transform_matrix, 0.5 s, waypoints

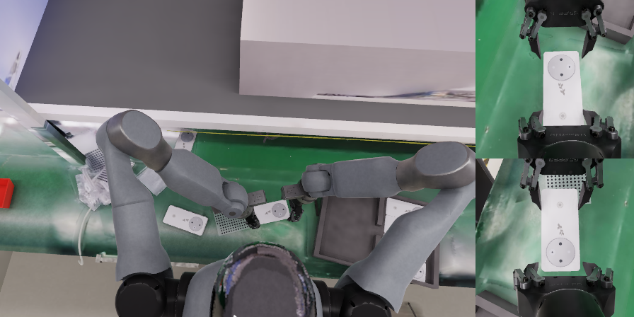R 316 -126 81, -5 20 -98, 97 26 0, 81. L 289 -25 80, 8 -31 -95, -97 -26 0, 71. Camera 15 35 1279, 38 2 -92, 6 -100 1
right matrix: -0.255 0.965 -0.054 0.316 0.944 0.261 0.203 -0.126 0.210 0.001 -0.978 0.081; gripper: 0.081
left matrix: 0.246 -0.965 0.085 0.289 -0.914 -0.261 -0.312 -0.025 0.324 -0.001 -0.946 0.080; gripper: 0.071

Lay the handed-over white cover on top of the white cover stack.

right matrix: 0.269 0.962 0.040 0.328 0.944 -0.272 0.184 -0.172 0.188 -0.012 -0.982 0.083
left matrix: 0.066 -0.998 0.023 0.264 -0.944 -0.070 -0.321 0.094 0.322 0.000 -0.947 0.069; gripper: 0.056
